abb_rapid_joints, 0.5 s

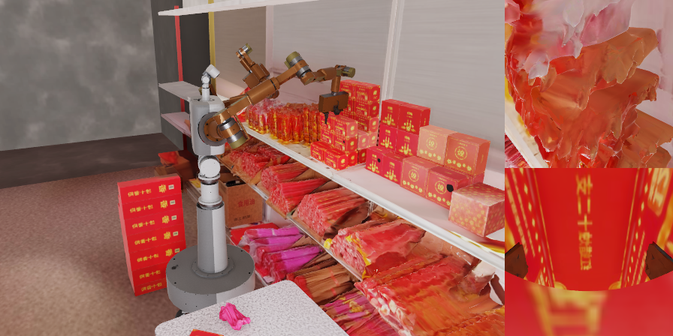R joints 29 78 -28 -41 142 82 116, 673 -118 663, 4 20 -98, -98 -19 -8, 56. L joints -25 108 -120 -117 103 147 -9, 450 425 761, 64 0 -77, 77 -1 64, 84. Base. Camera -180 -2003 1127, 20 92 -34, 98 -22 0
T_ROB_R: MoveAbsJ [29.4,78.1,-28.1,-40.9,142.2,82.1,115.9], vmax, fine, tool0;
T_ROB_R: g_MoveTo 56.2;
T_ROB_L: MoveAbsJ [-24.9,107.7,-119.5,-117.4,103.0,147.2,-9.4], vmax, fine, tool0;
T_ROB_L: g_MoveTo 84.0;
Set_base [0.0,0.0,0.0];

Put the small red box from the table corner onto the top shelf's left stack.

T_ROB_R: MoveAbsJ [29.2,77.9,-28.1,-41.3,142.3,81.4,116.0], vmax, fine, tool0;
T_ROB_R: g_MoveTo 46.3;
